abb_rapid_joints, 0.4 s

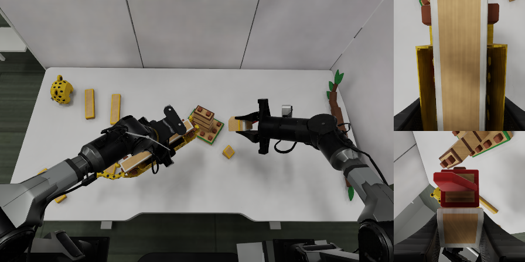R joints 5 87 -53 66 49 32, 333 -131 216, 38 72 -59, -79 -9 -61, 31. L joints -41 89 -64 8 48 12, 287 86 177, 31 -18 -93, -81 -56 -17, 63. Camera 4 -2 856, 43 -1 -90, 2 -100 2
T_ROB_R: MoveAbsJ [4.9,87.5,-52.5,65.8,48.7,32.3], vmax, fine, tool0;
T_ROB_R: g_MoveTo 30.9;
T_ROB_L: MoveAbsJ [-41.4,89.1,-64.3,8.0,48.0,12.0], vmax, fine, tool0;
T_ROB_L: g_MoveTo 62.6;

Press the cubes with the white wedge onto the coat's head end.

T_ROB_R: MoveAbsJ [6.0,90.1,-50.6,67.1,52.2,34.9], vmax, fine, tool0;
T_ROB_R: g_MoveTo 0.0;
T_ROB_L: MoveAbsJ [-41.3,85.9,-61.2,8.0,45.3,30.5], vmax, fine, tool0;
T_ROB_L: g_MoveTo 22.2;
